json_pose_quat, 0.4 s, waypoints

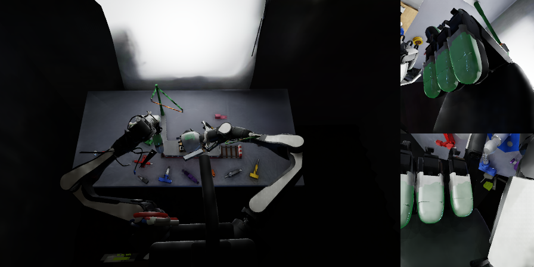R 381 35 100, 2 2 -100, 20 -98 -2, 41, tips 30 99 69, 34 35 77, 15 70 -3, 30 67 -19, 44 66 -31. L 319 177 254, -32 -21 -92, 92 18 -36, 84, tips 3 -131 86, 3 -22 91, 16 -80 19, 36 -79 13, 54 -79 7. Camera -132 25 1203, 46 -3 -89, -1 -100 2
{"right": {"position": [0.381, 0.035, 0.100], "rotation": [0.009, -0.995, -0.103, -0.009], "gripper": 0.041, "thumb": [0.030, 0.099, 0.069], "index": [0.034, 0.035, 0.077], "middle": [0.015, 0.070, -0.003], "ring": [0.030, 0.067, -0.019], "little": [0.044, 0.066, -0.031]}, "left": {"position": [0.319, 0.177, 0.254], "rotation": [0.060, -0.614, -0.764, 0.188], "gripper": 0.084, "thumb": [0.003, -0.131, 0.086], "index": [0.003, -0.022, 0.091], "middle": [0.016, -0.080, 0.019], "ring": [0.036, -0.079, 0.013], "little": [0.054, -0.079, 0.007]}}

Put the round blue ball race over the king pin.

{"right": {"position": [0.382, 0.035, 0.086], "rotation": [0.006, -0.995, -0.099, -0.007], "gripper": 0.000}, "left": {"gripper": 0.089, "thumb": [0.003, -0.130, 0.086]}}
